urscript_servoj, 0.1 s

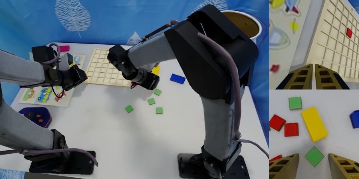R joints 44 114 68 -36 35 75, 329 -40 14, 47 -33 -82, -55 -83 2, 48. L joints 14 89 31 1 28 -17, 328 232 20, 58 -33 -74, 20 -83 52, 2. Camera -79 -21 555, 55 5 -84, 4 -100 -4
servoj([0.7677, 1.9914, 1.1842, -0.6345, 0.6052, 1.3074]) # right
rq_move(124) # right
servoj([0.2385, 1.5584, 0.5415, 0.0251, 0.4861, -0.2914]) # left
rq_move(249) # left

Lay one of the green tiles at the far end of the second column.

servoj([0.7644, 1.9923, 1.1850, -0.6336, 0.6082, 1.3056]) # right
rq_move(128) # right
servoj([0.2383, 1.5646, 0.5401, 0.0167, 0.4767, -0.2896]) # left
rq_move(250) # left
